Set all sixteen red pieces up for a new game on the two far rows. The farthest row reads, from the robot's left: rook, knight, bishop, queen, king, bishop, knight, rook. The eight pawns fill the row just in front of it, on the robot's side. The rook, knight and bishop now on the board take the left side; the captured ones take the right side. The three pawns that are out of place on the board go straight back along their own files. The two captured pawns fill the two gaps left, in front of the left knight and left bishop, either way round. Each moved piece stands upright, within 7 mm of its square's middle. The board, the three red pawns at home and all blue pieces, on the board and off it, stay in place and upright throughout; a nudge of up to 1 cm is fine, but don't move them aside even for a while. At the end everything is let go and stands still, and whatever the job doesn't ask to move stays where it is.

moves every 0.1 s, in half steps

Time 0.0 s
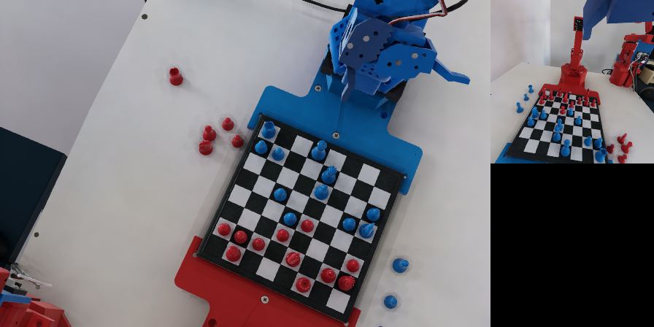C575 R526628299472569434594508468086

R482500499511504506460
R465498500520510511460
R444506503534516507460
R433516506542520501460
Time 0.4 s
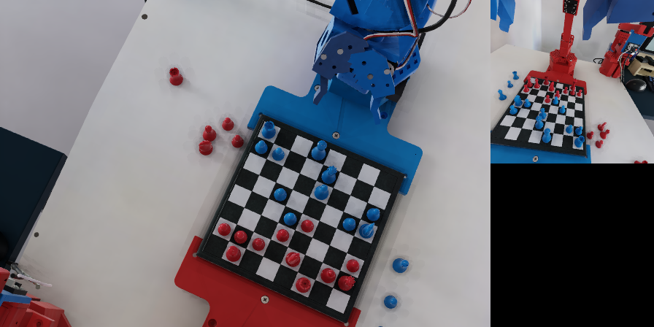C575 R518630299466580451592517464039

R420532516548520490465
R408544523550518480477
R412560528543514474491
R420570531532510473500
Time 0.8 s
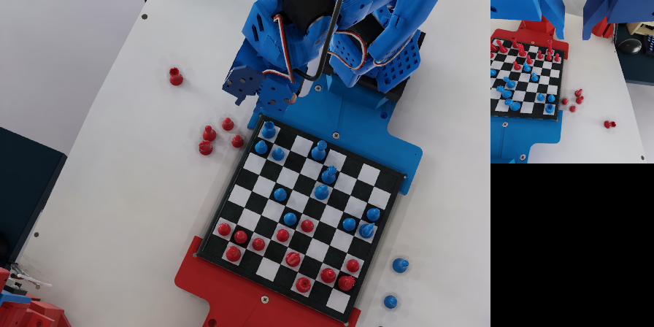C575 R501641303476596484591516461011

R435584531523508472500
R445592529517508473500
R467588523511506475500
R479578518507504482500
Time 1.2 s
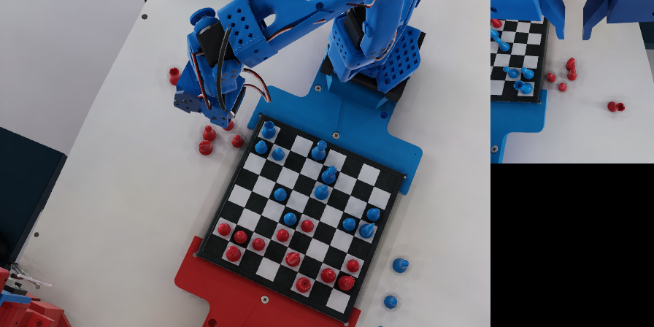C575 R492658307493600495591505459011

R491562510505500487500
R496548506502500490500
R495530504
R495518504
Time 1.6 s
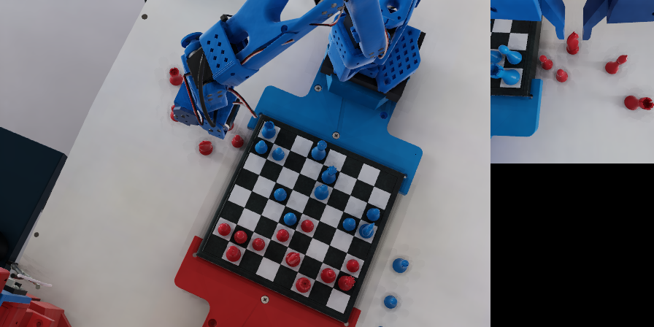C575 R492669308500600498591499459011

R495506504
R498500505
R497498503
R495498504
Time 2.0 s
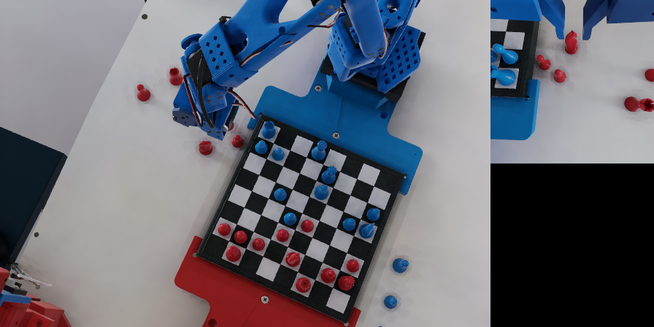C575 R491670308500600498591499459011

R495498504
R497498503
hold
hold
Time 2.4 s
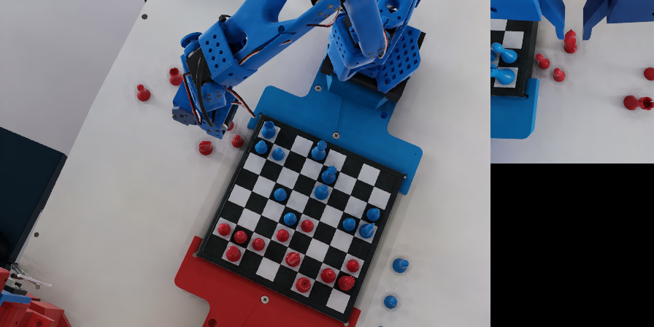C575 R491670308500600498591499459011

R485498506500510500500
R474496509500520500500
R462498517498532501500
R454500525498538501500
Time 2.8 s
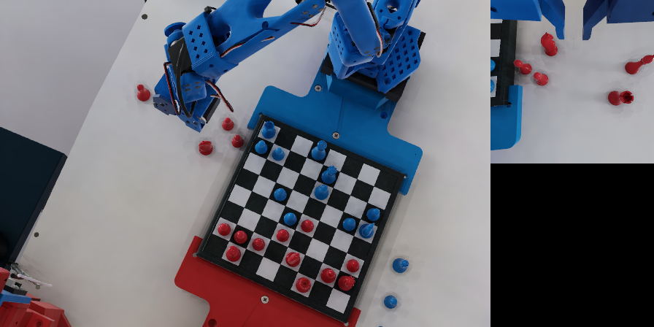C575 R484670311498600497584501446011

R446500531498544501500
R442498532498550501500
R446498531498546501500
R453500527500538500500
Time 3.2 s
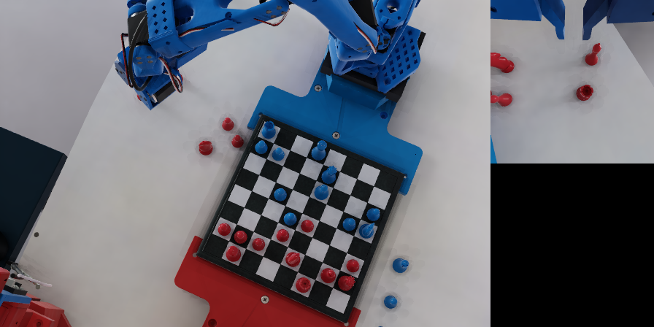C575 R473670317496600497563500422011

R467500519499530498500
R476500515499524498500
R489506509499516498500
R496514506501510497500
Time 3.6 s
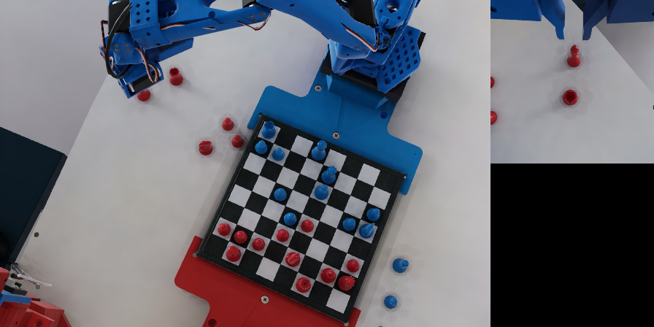C575 R469671320498600497551499414011

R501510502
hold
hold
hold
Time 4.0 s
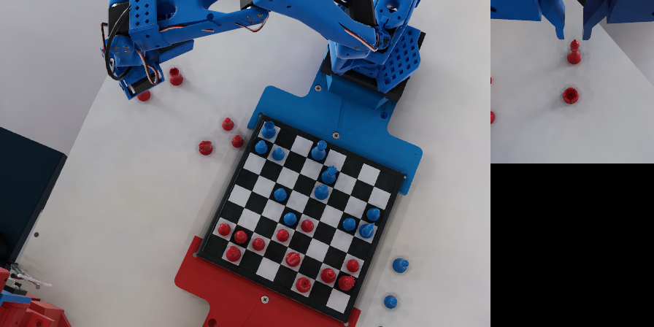C575 R469672320499600497550498414011

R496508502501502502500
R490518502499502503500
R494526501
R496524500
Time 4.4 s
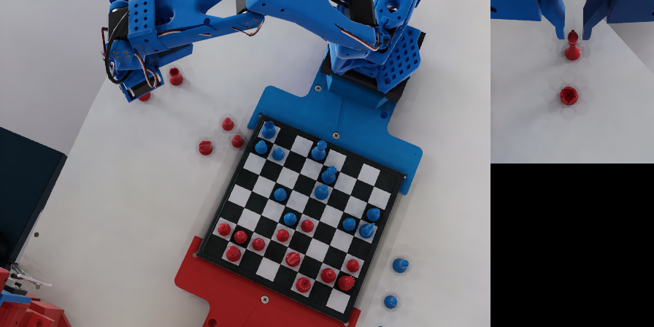C575 R469675321499600497550498413011

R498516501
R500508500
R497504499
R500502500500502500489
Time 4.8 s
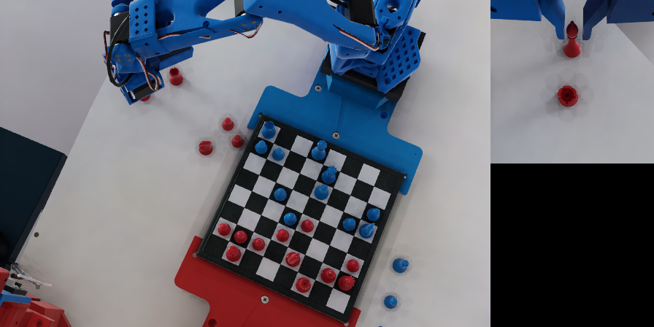C575 R469677321499600497549498413008

R500500500500500500489
R499500498500500500495
R499500498500500500495
R497488499501500502495
R496478500
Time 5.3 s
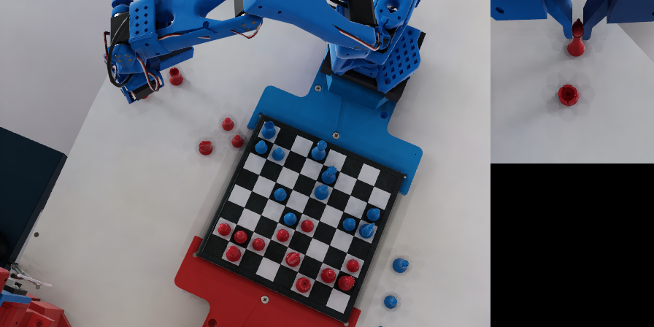C575 R469677321499600497549498413005

R500480500
R502482499
R504492500
hold
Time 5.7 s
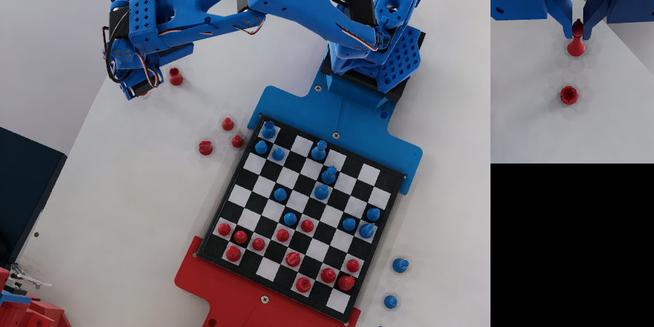C575 R469674321499600497549498413005

hold
hold
hold
hold
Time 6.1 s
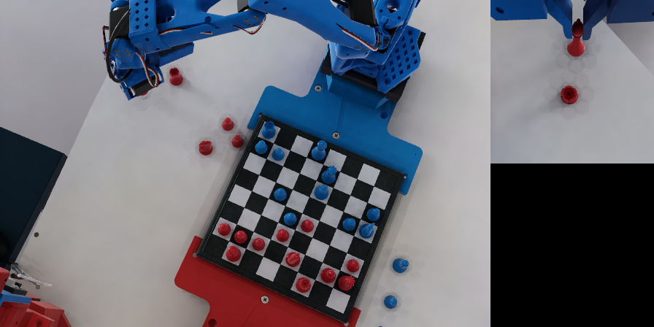C575 R469674321499600497549498413005

hold
R503486483499498503495
R506472464501494506495
R523470444500490504495
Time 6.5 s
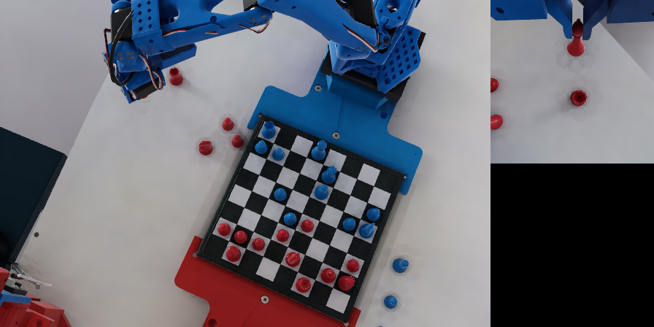C575 R470670317497600497550499413005

R539476435500490500495
R552476425499490498495
R558474418499490498495
R565476414500490496495
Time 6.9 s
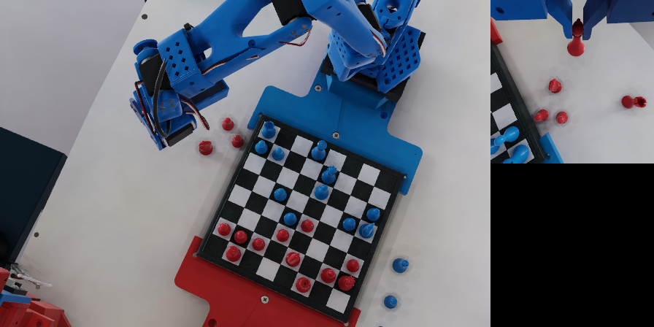C575 R481665301498600497554499416005

R568478417503490492495
R562474412503488497495
R554468409498488501495
R552464409497488503495
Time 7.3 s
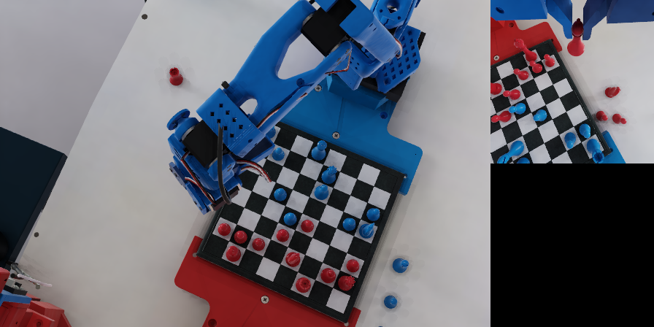C575 R493658283498600497560498420005

R558466413498488501495
R555486427503490497495
R551502438505492496495
R530530465504496498495
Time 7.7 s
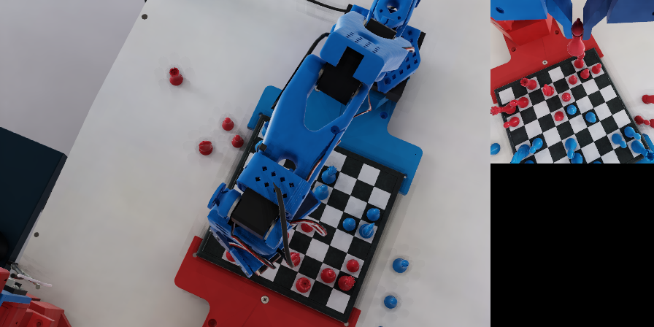C575 R503656269500600498564499423005

R511552484
R503560497
R503556501
R503546501
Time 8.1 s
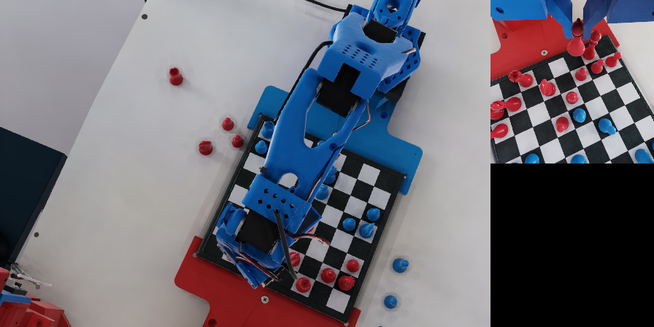C575 R504666268500600498564499423005

R503540503
R503530501
R502524499
R501516497
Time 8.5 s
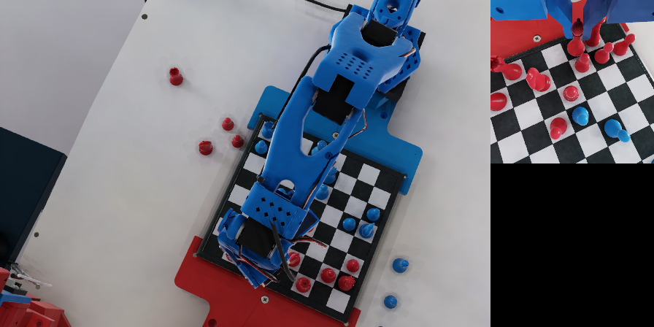C575 R504672269501600500564499423005

R501510497498498501495
R500504496
R501502497
hold
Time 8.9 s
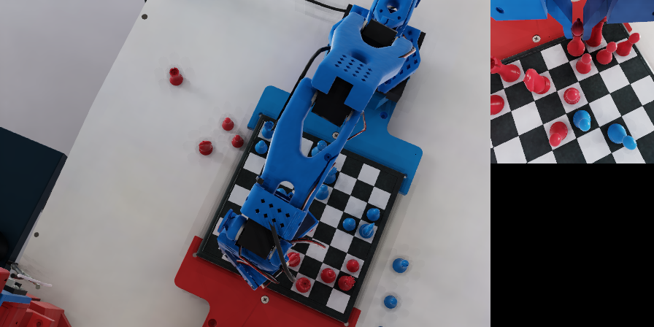C575 R504672268500600498564499423005

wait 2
R502502499500500500514
R499502498500500500510
R500502500500500500508
hold
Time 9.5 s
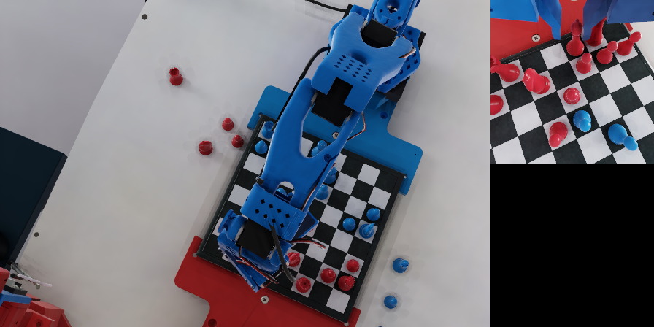C575 R504673268500600498564499423014

hold
hold
R498482496
R497466493496500502500
R490462498495502502500
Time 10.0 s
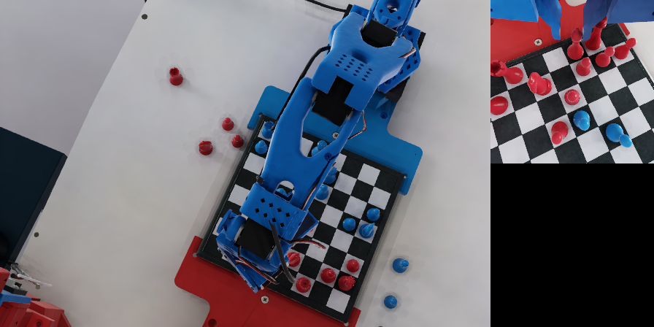C575 R504670268500600498564498423014

R486462504496506502500
R488466507498508501500
R484468509498512501500
R477482512498520501500
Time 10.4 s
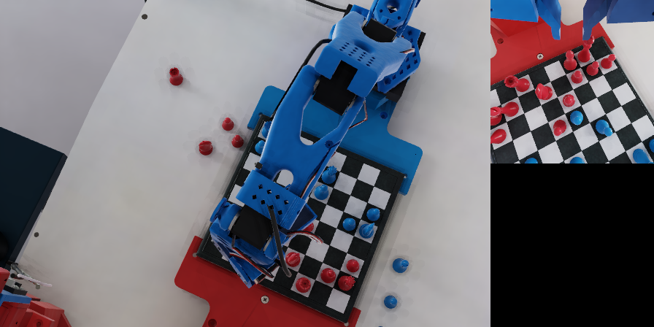C575 R502664269499600497560498420014

R469496514496524502500
R478506510496518502500
R491512504498510501500
R497510503
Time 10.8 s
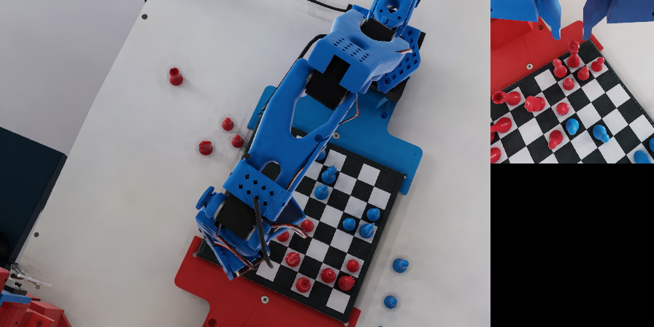C575 R498665270498600495552497414014

R496504502
R497502503
hold
hold
R496510502
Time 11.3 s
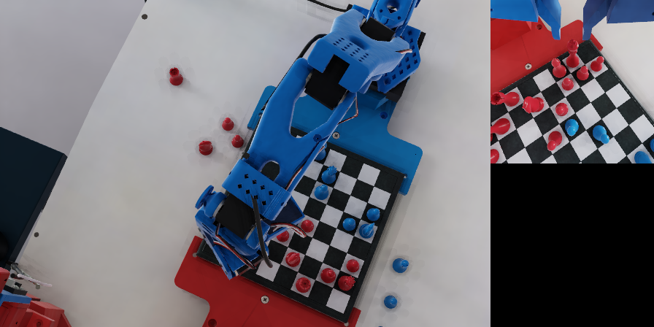C575 R498665270498600495551497414014

R494520501500504500500
R497526503
R499528503
R501520502
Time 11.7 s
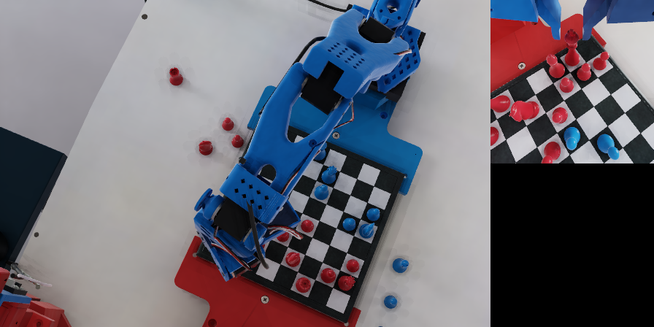C575 R497669270497600494550496413014

R501512502
R499504503500500500485
R501502502502500499485
R501502502502500499492
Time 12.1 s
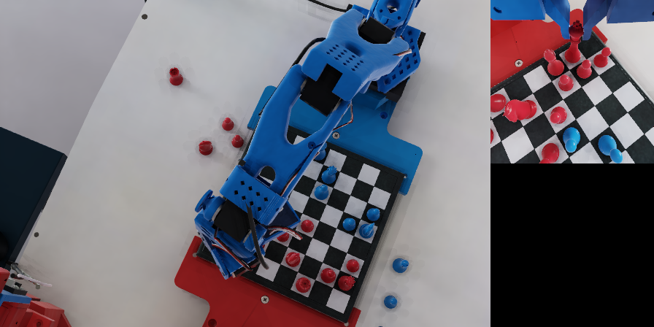C575 R497670270497600494550496413007

R500500500500500500493
R497486499498500501493
R497472497496500502493
R496464495
R495458493
R500458500498500501493
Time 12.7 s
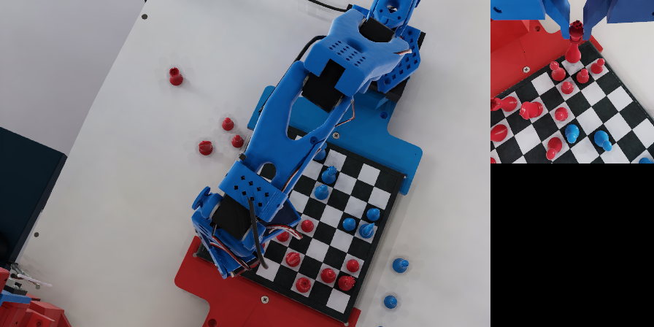C575 R497666270497600494550496413007

R503458503502500499493
R503474503
R499488498
R499496498
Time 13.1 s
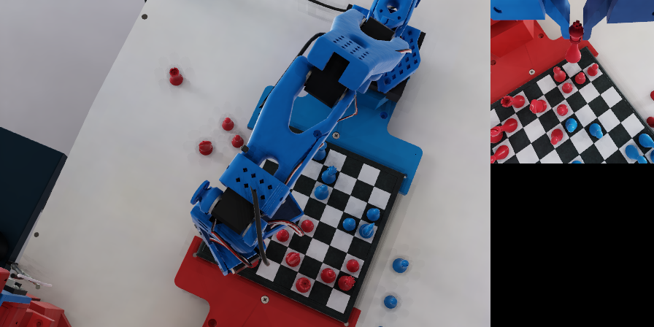C575 R497661270498600495550497413007

R499496498
hold
hold
hold
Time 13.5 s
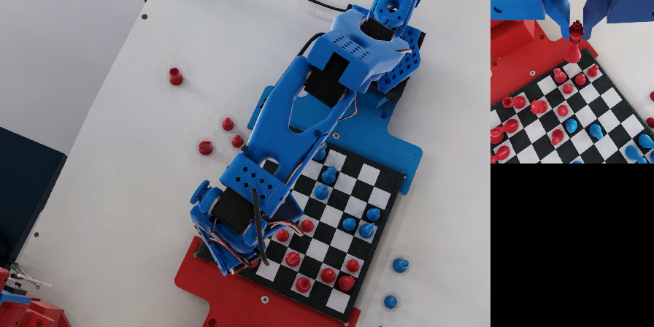C575 R497661270498600495550497413007

hold
hold
R515496495500486500493
R530492489501472502493
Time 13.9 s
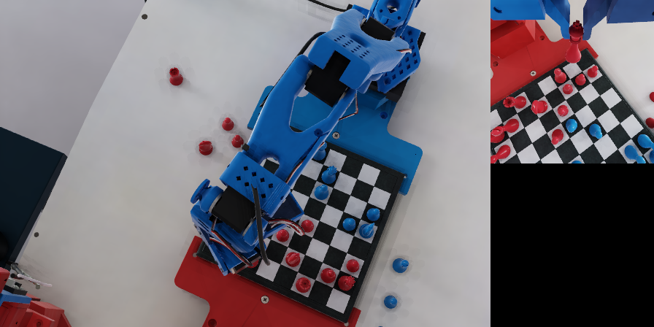C575 R498660270498600495553497415007

R541488484501460502493
R546488484501454502493
R540498487499456503493
R536510486501462502493
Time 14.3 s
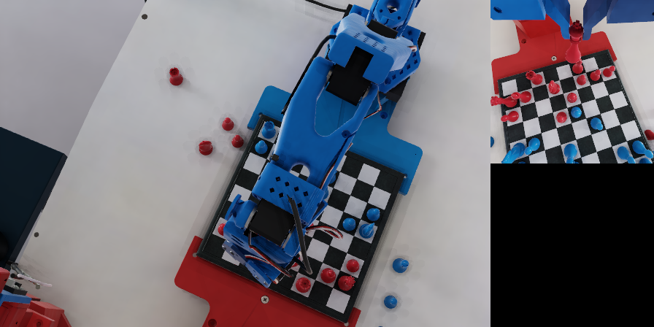C575 R506658267498600495575498434007

R525534491503476501493
R514552498504486498493
R508550503504492498493
R507542501504494498493
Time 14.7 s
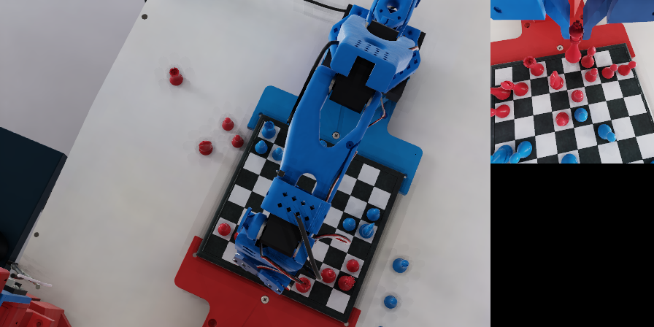C575 R508666266498600495580498440007

R505530502
R505524502
R504516498500496500493
R504512498498498501493
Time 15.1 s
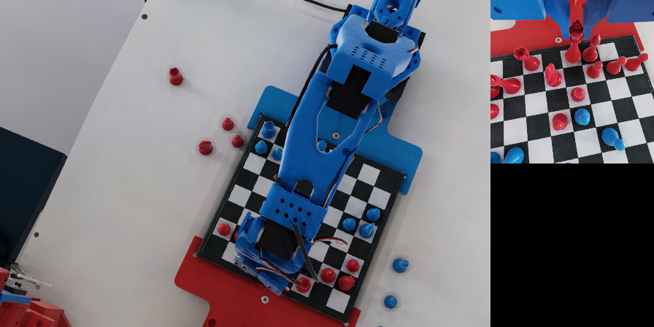C575 R508669266498600494580498440007

R504508498
R504504500
R504502500
R504504498
R504504498
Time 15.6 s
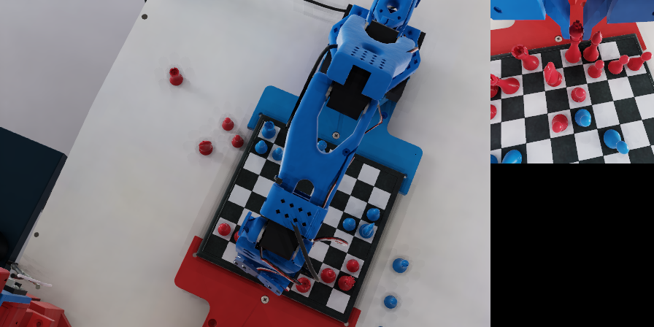C575 R508670266498600494580498441007

hold
hold
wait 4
R500500500500498500514
R500500500500498500508
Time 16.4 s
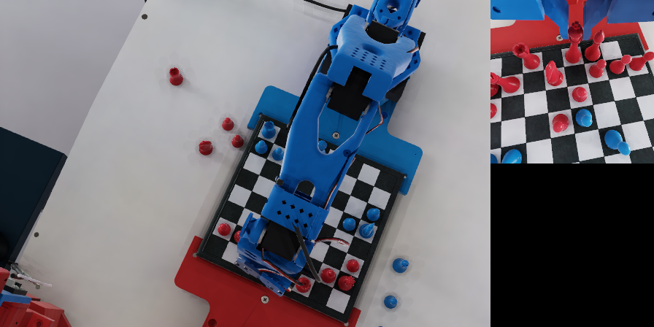C575 R508670266498600494581498441011

R500500500500500500505
hold
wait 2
R498482496498500501500
R495464493495500502500
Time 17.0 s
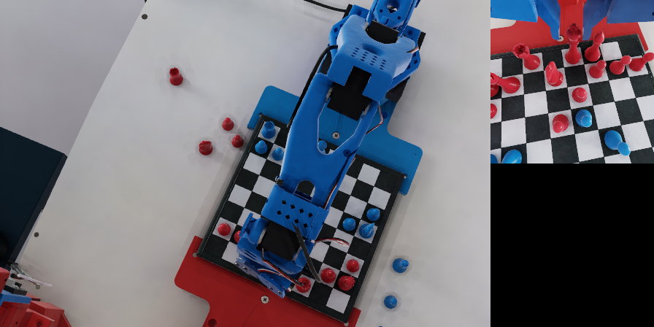C575 R508669266498600494581498442015

R508458494496490502500
R520458496500482500500
R534486494503468501500
R541510489501458502500
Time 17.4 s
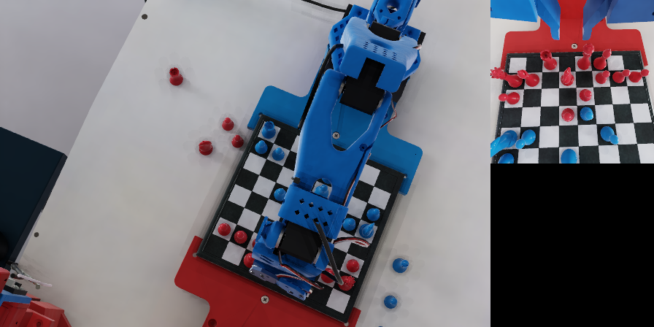C575 R514665265499600495590499457015

R537524490501464502500
R527528492501472502500
R515524495502486499500
R505516496498496501500
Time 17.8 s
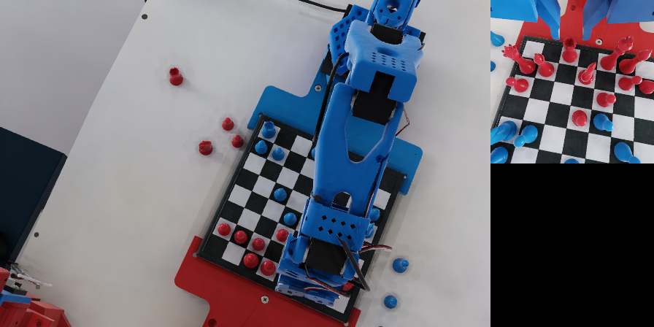C575 R519669263499600495596500473015

R499508498
hold
hold
hold
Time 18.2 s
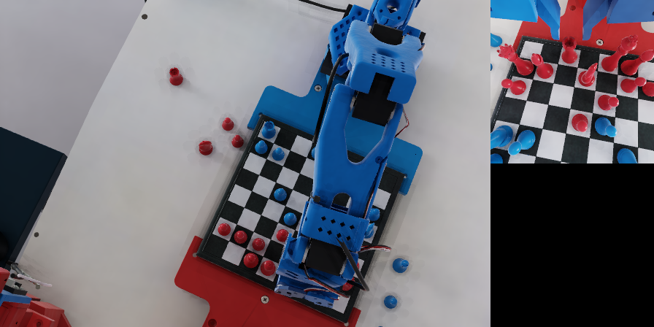C575 R518670263498600493596500473015

hold
R503510501
R504520500
R503520501
R501516502
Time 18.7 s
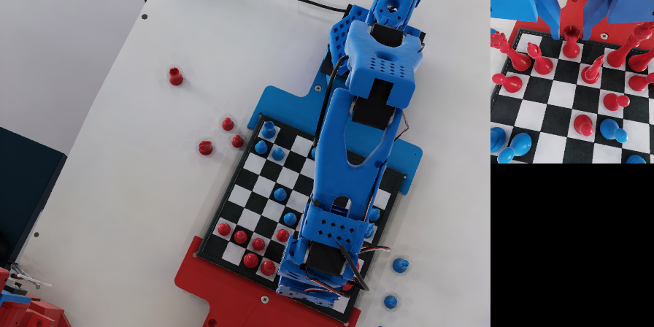C575 R519673263498600492596500473015

R500510500
R501508502
R500502500502500499485
R499500498502502499485
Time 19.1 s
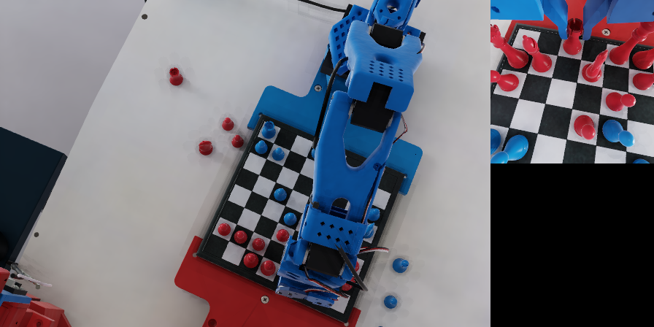C575 R519674263498600492596500473009

R499500498500502500491
R500498500500500500491
R500488500500500500491
R499476498
